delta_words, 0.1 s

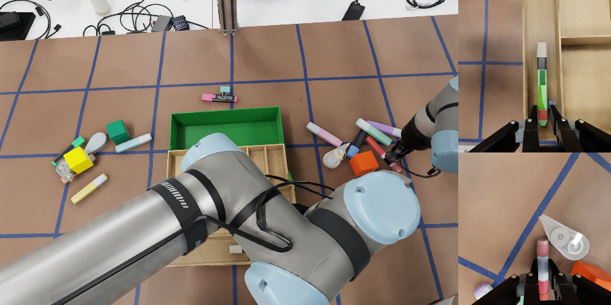R 407 772 319, -9 99 -5, -83 -10 -55, 17. L 80 625 72, -21 98 -2, -4 1 100, 20. Camera 793, -5 91 41, 100 5 0

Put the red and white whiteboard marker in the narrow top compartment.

R close 17 L up 2 tipaway 0 open 8
